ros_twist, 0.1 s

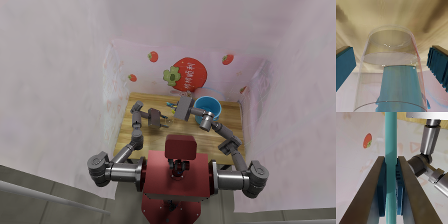R 474 59 322, 45 78 -43, -88 29 -38, 7. L 487 80 40, 10 -76 -64, 99 14 -1, 74. Camera -157 31 1303, 51 3 -86, 6 -100 0

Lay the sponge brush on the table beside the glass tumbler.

right_twist: {linear: {x: -0.032, y: -0.017, z: -0.071}, angular: {x: -0.63, y: -0.50, z: 0.67}}
right_gripper: {position: 0.000}
left_twist: {linear: {x: -0.017, y: 0.113, z: 0.091}, angular: {x: 0.52, y: 0.02, z: 0.04}}
left_gripper: {position: 0.074}
